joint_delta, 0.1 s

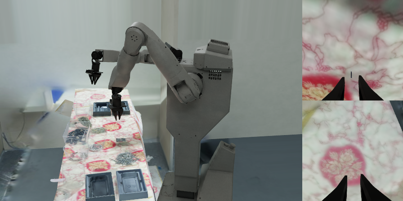R joints -96 -43 90 68 -13 -33 83, 752 -253 127, 12 19 -97, 98 -15 9, 18. L joints -33 169 18 -121 126 33 11, 448 124 22, -2 -2 -100, -83 -56 2, 19. Torso joints -518. Base. Head 22 56. Camera -176 2013 866, 20 -92 -34, -98 -21 0

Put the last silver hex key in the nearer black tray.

R500500500500500500500499 L491495501501501500495501 B500500500 E500501
